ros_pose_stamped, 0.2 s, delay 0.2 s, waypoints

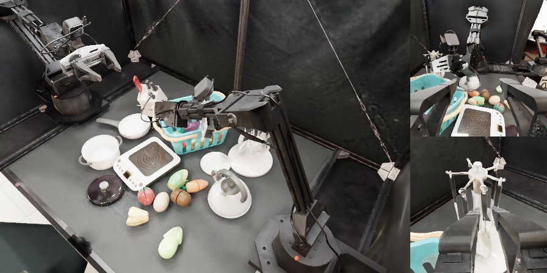R 171 -159 183, 66 -72 -20, -74 -67 0, 22. L 3 170 295, 0 -100 -3, -100 0 9, 70. Camera -362 -452 730, 55 43 -72, 61 -79 0
right_pose: {position: {x: 0.1711, y: -0.1587, z: 0.1835}, orientation: {x: 0.709, y: -0.314, z: 0.578, w: 0.254}}
right_gripper: {position: 0.0216}
left_pose: {position: {x: 0.0031, y: 0.1697, z: 0.2953}, orientation: {x: 0.527, y: -0.484, z: 0.470, w: 0.516}}
left_gripper: {position: 0.0703}

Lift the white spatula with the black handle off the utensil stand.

right_pose: {position: {x: 0.1871, y: -0.1770, z: 0.1760}, orientation: {x: 0.711, y: -0.307, z: 0.578, w: 0.259}}
right_gripper: {position: 0.0209}
left_pose: {position: {x: 0.0031, y: 0.1697, z: 0.2956}, orientation: {x: 0.527, y: -0.484, z: 0.471, w: 0.516}}
